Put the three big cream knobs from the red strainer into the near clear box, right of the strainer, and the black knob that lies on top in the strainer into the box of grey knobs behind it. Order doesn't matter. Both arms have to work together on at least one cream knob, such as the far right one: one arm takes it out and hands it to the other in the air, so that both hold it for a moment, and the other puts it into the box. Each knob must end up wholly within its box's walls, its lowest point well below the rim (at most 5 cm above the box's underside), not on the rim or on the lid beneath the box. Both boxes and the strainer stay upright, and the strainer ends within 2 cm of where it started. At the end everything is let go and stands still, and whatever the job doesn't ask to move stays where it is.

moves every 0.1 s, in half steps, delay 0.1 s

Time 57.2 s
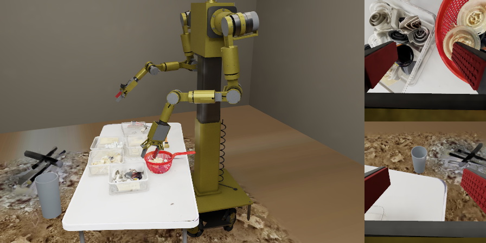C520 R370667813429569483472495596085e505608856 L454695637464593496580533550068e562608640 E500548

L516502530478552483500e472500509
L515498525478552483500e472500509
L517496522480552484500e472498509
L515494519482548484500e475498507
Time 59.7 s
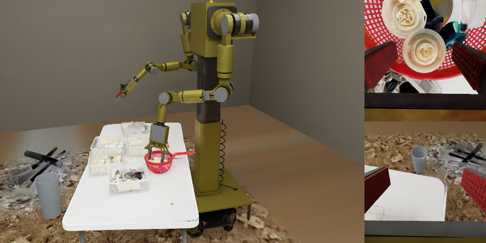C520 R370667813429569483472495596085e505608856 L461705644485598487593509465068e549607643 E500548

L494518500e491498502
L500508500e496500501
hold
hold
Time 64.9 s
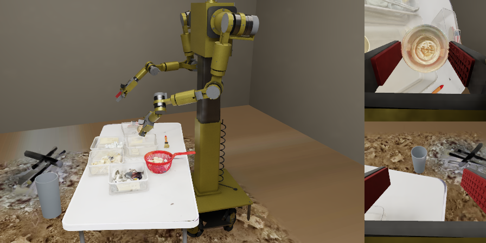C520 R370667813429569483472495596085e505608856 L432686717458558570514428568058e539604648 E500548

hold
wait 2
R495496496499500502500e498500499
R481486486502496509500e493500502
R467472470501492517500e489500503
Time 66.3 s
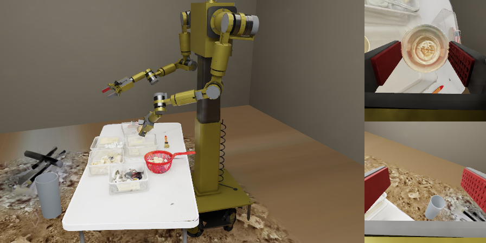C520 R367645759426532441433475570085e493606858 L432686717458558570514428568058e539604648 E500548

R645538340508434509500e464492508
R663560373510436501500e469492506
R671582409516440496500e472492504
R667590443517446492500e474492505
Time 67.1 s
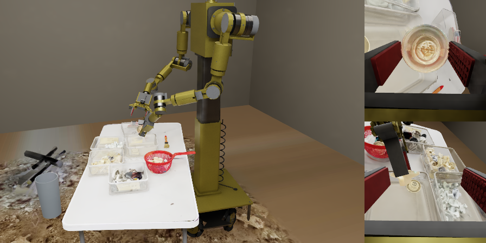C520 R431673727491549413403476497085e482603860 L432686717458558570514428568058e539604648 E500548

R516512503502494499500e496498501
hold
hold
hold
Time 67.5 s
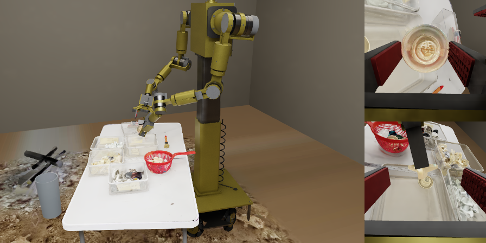C520 R433676727494550414403477494085e481603859 L432686717458558570514428568058e539604648 E500548

hold
R498506493e501502490
R494522471e497504462
R495538446e493506433
R499540433e491502418
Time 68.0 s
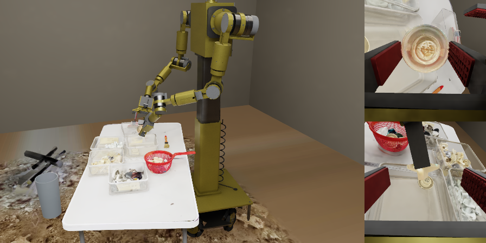C520 R433680722494550414403476493085e480604853 L431686717458558570514428568058e539604648 E500548

R503536434e490498422
R505520456e494498450
R504508480e498498479
R501502496
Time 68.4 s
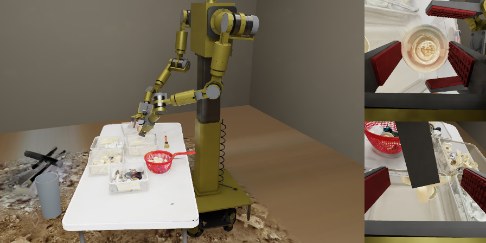C520 R433685712494550414403477493085e479604842 L431686717458558570514428568058e539604648 E500548

hold
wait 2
R501500498500500500495
R499502498500500500495
R499502498500500500495
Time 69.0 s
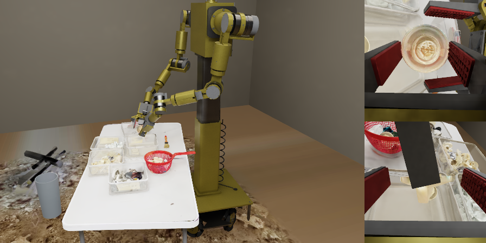C520 R433686712494550414403477493082e479603841 L431686717458558570514428568058e539604648 E500548

R501500498500500500492
R501498498500500500492
R500500500500500500492
R500500500500500500492
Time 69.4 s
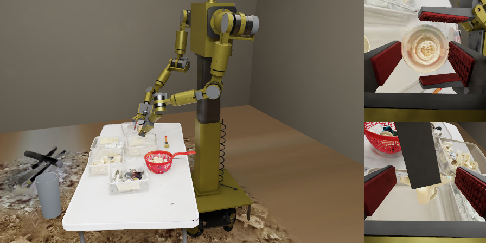C520 R433686712494550414403477493070e478603840 L431686717458558570514428568058e539604648 E500548

R501500498500500500492
R500500500500500500492
R500498500500500500492
R500500500500500500492
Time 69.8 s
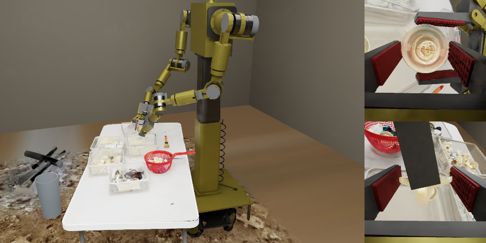C520 R433686712494550414403477493061e478603840 L432686717458558570514428568058e539604648 E500548

R500500500500500500492
R500500500500500500492
R500500500500500500495
R500500500500500500495
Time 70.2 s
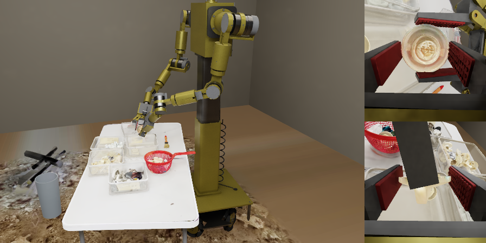C520 R433686712494550414403477493058e478603840 L432686717458558570514428568058e539604648 E500548

R500500500500500500506
hold
hold
hold
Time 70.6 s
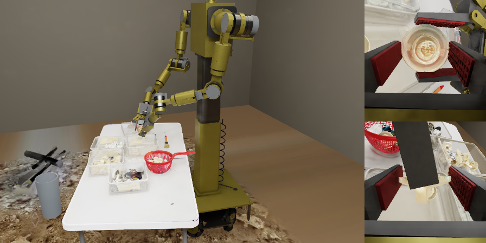C520 R433686712494550414403477493058e478603840 L432686717458558570514428568058e539604648 E500548

L502498499500500500514
L503496497500500500509
L501498498500500500507
hold
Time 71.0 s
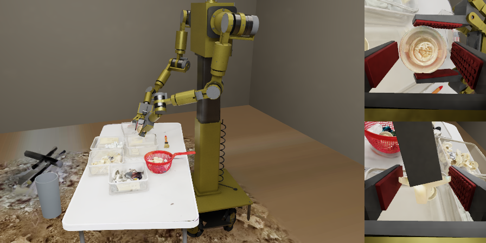C520 R433686712494550414403477493058e478603840 L431685717457557570514428568066e539604648 E500548

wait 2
L504494495498502499500e502500499
L514480481493512502500e509502490
L526466462486520504500e513502483
L531464444480520505500e518504480
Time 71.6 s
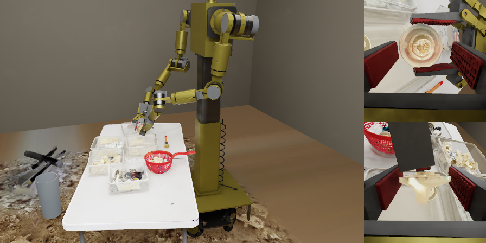C520 R433686712494550414403477493058e478603840 L435681714463561570521431570066e540605646 E500548

L530470442478518504500e516502480
L521482458485512502500e510502486
L509494484e504500495
L501498496
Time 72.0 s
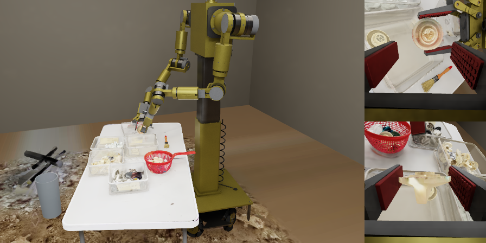C520 R433686712494550414403477493058e478603840 L439677705468567567528440575066e543605644 E500548

hold
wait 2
L505506497498502501500e500500500
L521522494487512502500e502500501
L541540489474526505500e501502502
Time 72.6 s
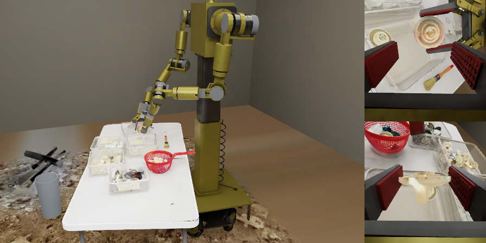C520 R433686712494550414403477493058e478603840 L441679703470570565531443576066e543605644 E500548

L556554479464540510500e503502505
L565562465457548510500e507504506
L569564451449554510500e507504506
L563556435444560513500e508504507
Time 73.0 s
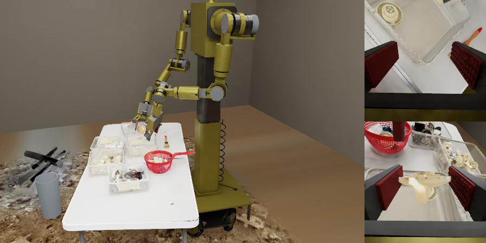C520 R433686712494550414403477493058e478603840 L455693695484587546562473574066e544606644 E500548

L554542424445564511500e508504509
L544528415443564510500e505504510
L528510410443560508500e508504509
L519494416446556505500e506504508
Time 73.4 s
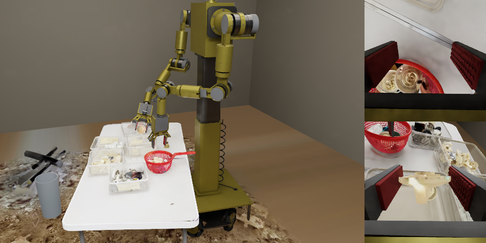C520 R433686712494550414403477493058e478603840 L465699675492599509592504539066e545607646 E500548

L507480421450552506500e508504509
L500472437459542505500e508504507
L496470451465534504500e507502506
L494474465474524503500e505502506
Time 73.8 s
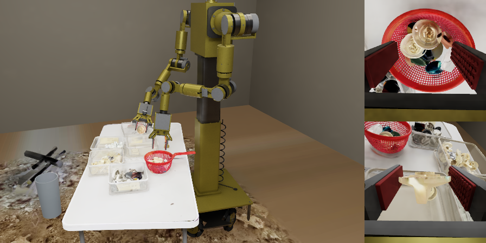C520 R433686712494550414403477493058e478603841 L465694661486597480599515503066e547607648 E500548

L497484482485512502500e501500504
L500494494494504500500e500500500
hold
hold
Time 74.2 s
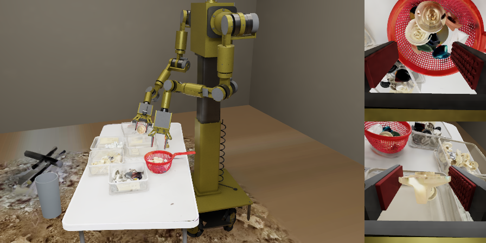C520 R433686712494550414403477493058e478603840 L465692658484595474599515497066e547607648 E500548

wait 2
R496504499502502501500e501500498
R485516495505508504500e499500489
R473534492509514505500e495498480
R470552495515518505500e494496471
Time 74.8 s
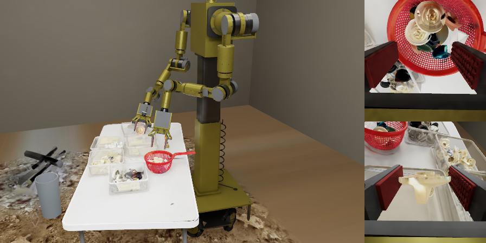C520 R429690711487553416403475498058e478603838 L465692658484595474599515496066e547607648 E500548

R469566507524520505500e493494467
R477576522528518504500e493494467
R484578535530516505500e493492467
R489574543532514505500e494492471
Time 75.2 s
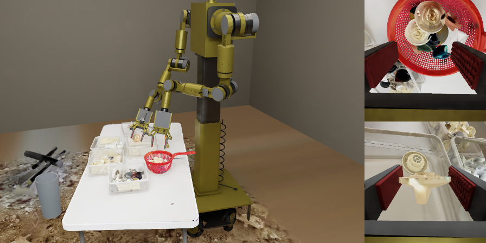C520 R423707717474569432405471507058e477602832 L465692658484595474599515496066e547607648 E500548

R496556541528510504500e497494476
R500532527515506498500e500498487
R502512509e499498496
hold
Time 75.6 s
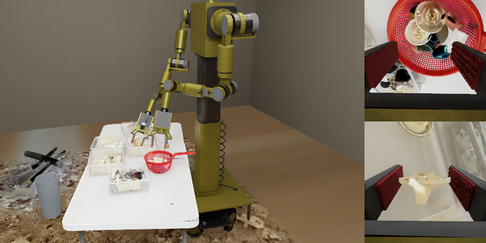C520 R423715723470577443405468507058e476601828 L465692658484595474599515496066e547607648 E500548

hold
hold
hold
R500498500500500500514
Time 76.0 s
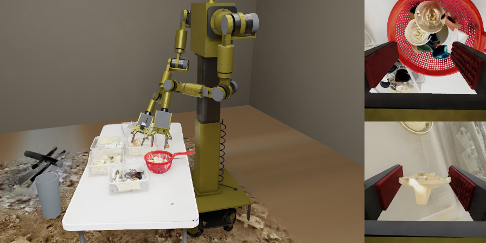C520 R423715723470577443405468507058e476601828 L465692658484595474599515496066e547607648 E500548

R500496500500500500511
R500498500500500500509
hold
hold
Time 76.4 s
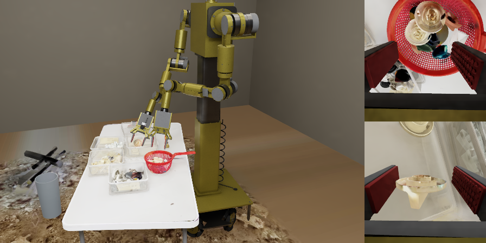C520 R423715722470577443405468507067e476601828 L465692658484595474599515496066e547607648 E500548

hold
R501496502e500502506
R502492509498500501500e505506520
R506486514495500503500e508510538
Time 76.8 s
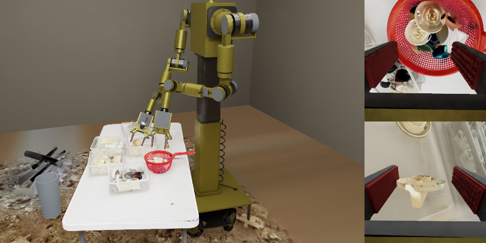C520 R422713723470576442406468507067e476601831 L465692658484595474599515497066e547607648 E500548

R513480520493498502500e511512555
R517470528491496503500e513512570
R523460534489496503500e517510584
R533452537489496503500e519506591
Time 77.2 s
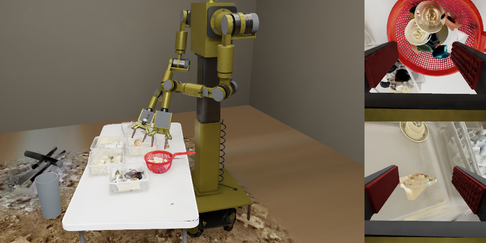C520 R425706727469571436406466508067e478603845 L465692658484595474599515497066e547607648 E500548

R541440537487494502500e519500597
R549432539487492502500e521494600
R553424539487494500500e519488597
R556420535487494500500e517482591
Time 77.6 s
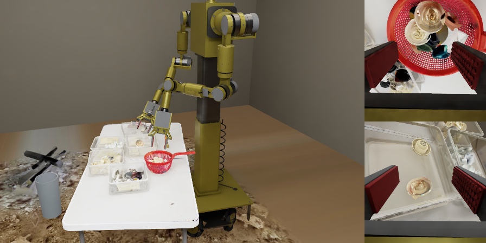C520 R435691735471563428407465507067e482603864 L465692658484595474599515497066e547607648 E500548

R557418527485492500500e516480580
R551430525488492499500e511478568
R541440523492496498500e509480555
R532452518494496498500e507484542
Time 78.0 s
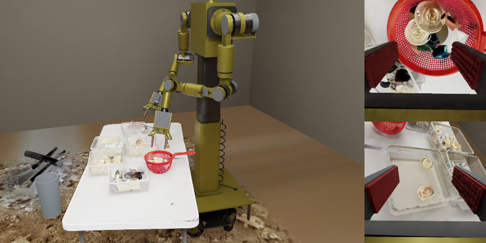C520 R445675740475557422406466506067e485599878 L465692658484595474599515497066e547607648 E500548

R522472511e503490524
R507492504e502496509
hold
hold
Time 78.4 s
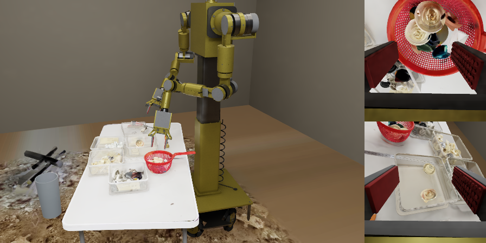C520 R448671741476556420406466505067e486598883 L465692658484595474599515497066e547607648 E500548

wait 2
L497520503e498500499
L492564514e492498506
L495594517499500502500e489498509
L500576513e492498506
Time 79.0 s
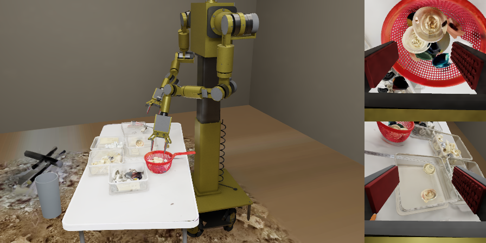C520 R448671741476556420406466505067e486598883 L464704661484595475599516497066e546607649 E500548

L503530503e498500501
L499506502
hold
hold
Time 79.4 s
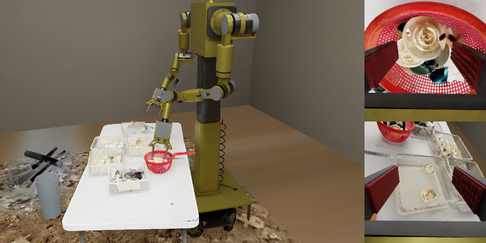C520 R448671741476556420406466505067e486598883 L465708661484595474599516496066e544607650 E500548

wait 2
L498506499e501500498
L496520501e496498501
L496522501e493498502
L498510499e498500499
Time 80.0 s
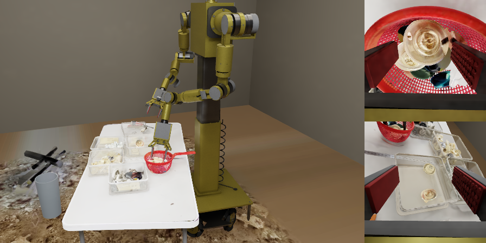C520 R448671741476556420406466505067e486598883 L464711662484595474599516496066e544607650 E500548

hold
hold
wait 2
L502502499502500501495
L504504499502500501495
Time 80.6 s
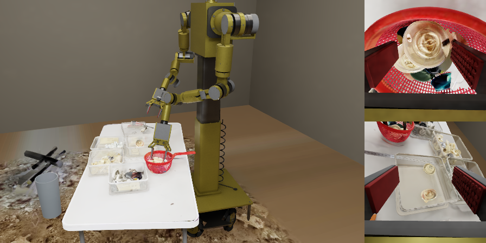C520 R448671741476556420406466505067e486598883 L463711662483595475599516496066e543606651 E500548

L502504499500500500492
L501502498500500500492
L502500501500500500492
L502500501500500500492
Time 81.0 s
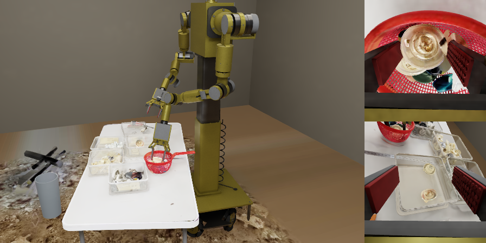C520 R448671741476556420406466505067e486598883 L463711662483595475598517496057e543606650 E500548

L500500500500500500495
L500500500500500500495
L500498500500500500506
L500496500
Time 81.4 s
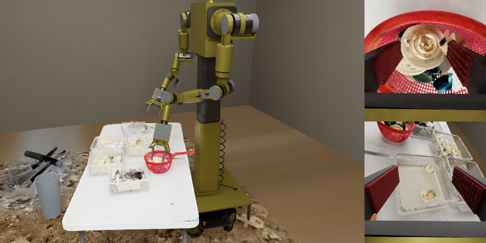C520 R448671741476556420406466505067e486598883 L463711662483595475598517496056e544607650 E500548

L500496500
L500494500
L500492500
L500490500
L502490501
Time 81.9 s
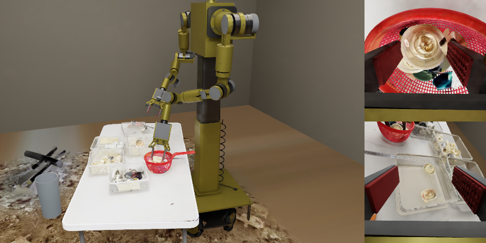C520 R448671741476556420406466505067e486598883 L463709662483595475598517496056e544607650 E500548

L500494500
hold
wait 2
L496476505502496499500e498500501
L488424519509484498500e490498505
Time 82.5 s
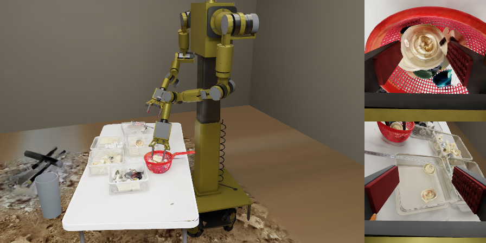C520 R448671741476556420406466505067e486598883 L464707662484596475599516497056e544607650 E500548

L487388530515478498500e487496509
L491408522513486500500e490496505
L495460511506494500500e496498501
L497492503
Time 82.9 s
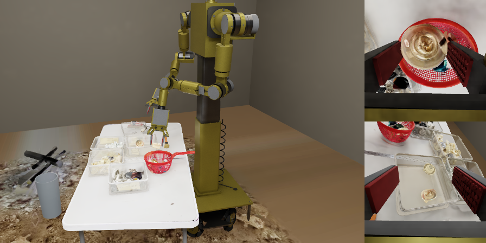C520 R448671741476556420406466505067e486598883 L462690666487597481598515509056e542606651 E500548

hold
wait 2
L498502506502498501500e501500496
L491506522508494502500e495498494
L483512543515488505500e486496492
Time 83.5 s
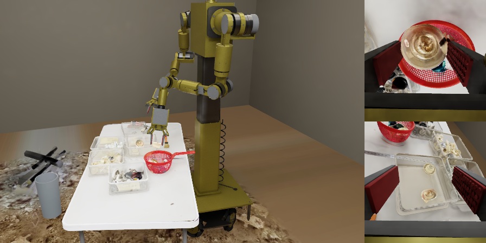C520 R448671741476556420406466505067e486598883 L461690668487598484598515513056e540605651 E500548

L476516562522482504500e479492487
L473516576526476504500e469488485
L471514585530470503500e465486483
L473512590534466499500e461484482
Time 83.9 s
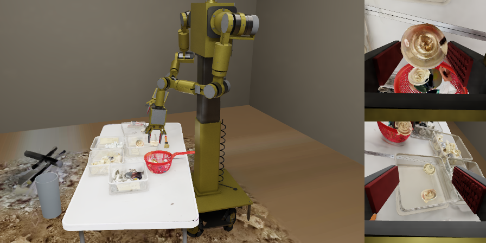C520 R448671741476556420406466505067e486598883 L455694686485599502593513535056e535603648 E500548

L476508589535462496500e460482482
L478504581534458491500e460480482
L480500575533456489500e461478482
L480496567531456486500e464478481
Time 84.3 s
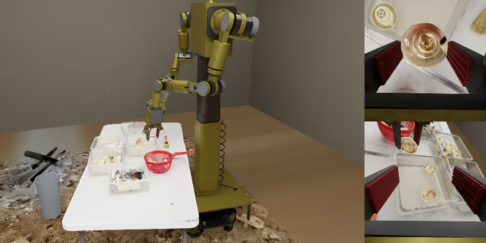C520 R448671741476556420406466505067e486598883 L451695706487596524576494564056e527599644 E500548

L480492554529458486500e467480484
L479492544525460486500e472480483
L482492532518468489500e476484489
L486492521513476491500e481486492
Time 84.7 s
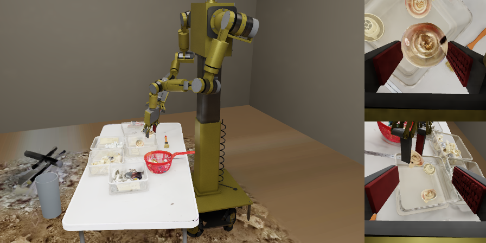C520 R448671741476556420406466505067e486598883 L446693716487591539553473581056e521596641 E500548

L491496510508486494500e489492495
L497498503e496496499
hold
hold
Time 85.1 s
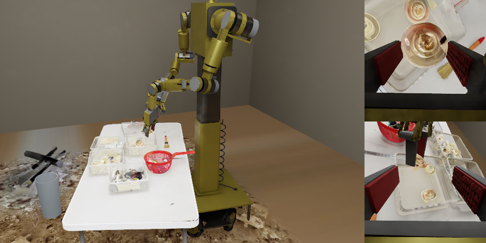C520 R448671741476556420406466505067e486598883 L445693718487590541547469583056e519594641 E500548

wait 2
L501508504e499500504
L500524521505496497500e494498515
L499542533512492495500e488496528
L495554538514490496500e485494537
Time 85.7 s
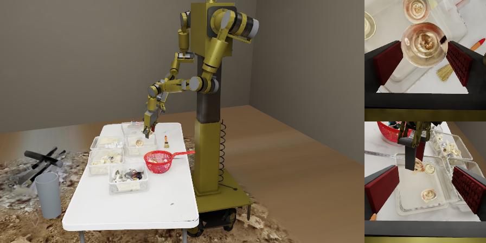C520 R448671741476556420406466505067e486598883 L445698721487589545544465583056e517594644 E500548

L494562536512486495500e481490542
L490560528509482497500e481488544
L488554513506482500500e484490539
L491542503504486501500e489492530
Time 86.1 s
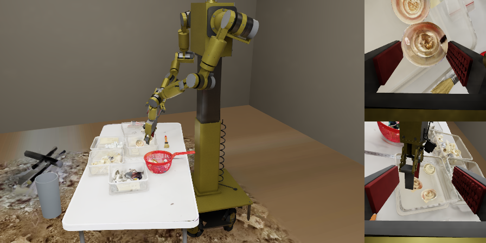C520 R448671741476556420406466505067e486598883 L443711727483585549533458584056e514592652 E500548

L494524498502492501500e493494517
L500508500e498498506
hold
hold
